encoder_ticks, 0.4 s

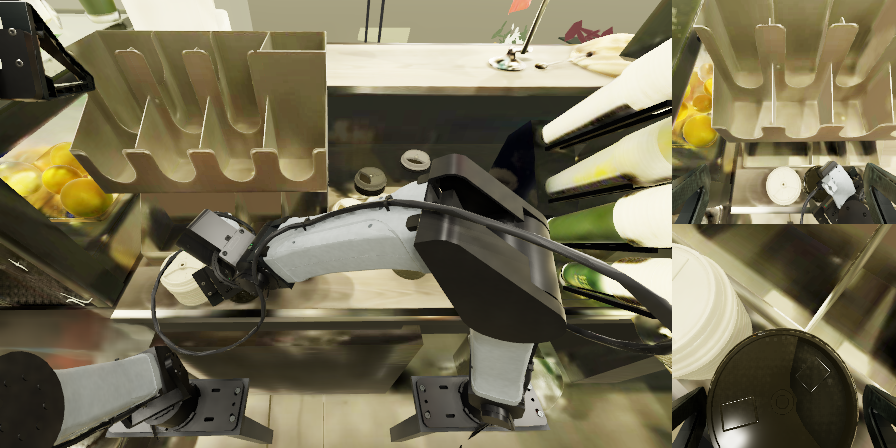R joints 69 111 74 -16 19 22, 225 187 76, 51 42 -75, 65 -76 1, 98. L joints 28 69 121 -93 21 17, 207 289 439, 79 0 -61, 1 -100 0, 98. Camera -74 -3 548, 66 -2 -75, -1 -100 1
2834,3309,2891,1868,2260,2301,98,2365,2830,3421,992,2292,2247,98

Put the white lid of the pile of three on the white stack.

2830,3217,2889,1801,2266,2312,98,2365,2830,3421,992,2292,2247,98
